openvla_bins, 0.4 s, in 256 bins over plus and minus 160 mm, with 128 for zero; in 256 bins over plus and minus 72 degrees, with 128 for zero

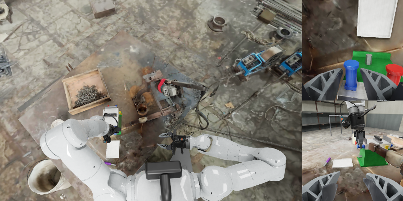R 55 248 998, -96 1 27, 11 -91 41, 42. L -242 209 1092, 17 29 94, -98 12 14, 27. Camera 1213, -1 -41 -91

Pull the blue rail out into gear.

128 128 128 128 128 128 135 128 129 128 128 128 128 0
